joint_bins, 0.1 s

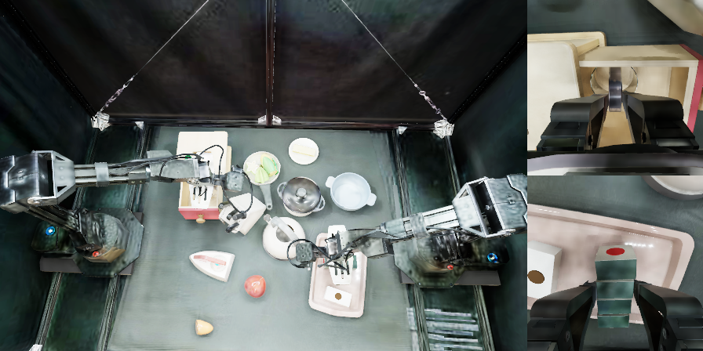R joints 6 1 41 2 53 6, -40 -208 39, -1 -10 -100, 100 2 -1, 36. L joints 19 -1 29 14 59 13, 154 180 99, 20 1 -98, -98 2 -20, 12. Camera -210 -12 1015, 40 2 -91, 3 -100 -1

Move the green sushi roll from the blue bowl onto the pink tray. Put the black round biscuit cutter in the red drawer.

128 127 129 128 127 128 221 128 128 128 128 128 128 101
